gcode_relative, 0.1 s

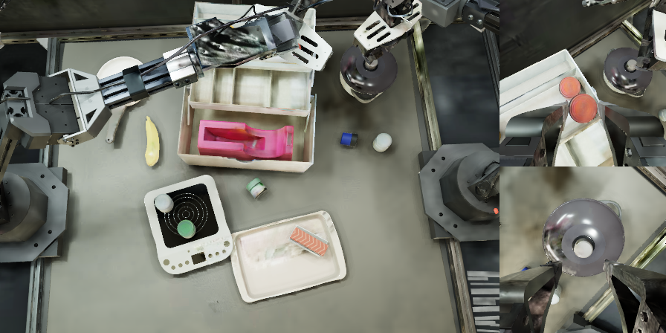R 275 -283 131, 0 0 -100, 56 -83 0, 45. L 262 -116 208, 46 -39 -80, -61 -79 4, 32. Camera -185 -2 943, 27 -1 -96, -4 -100 0

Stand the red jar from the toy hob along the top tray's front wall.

T1 G91 G1 X0.0 Y0.4 Z-7.2 A0.0 B0.0 C0.0 S46.0
T2 G91 G1 X0.1 Y0.0 Z-2.0 A0.3 B0.0 C-0.1 S19.8
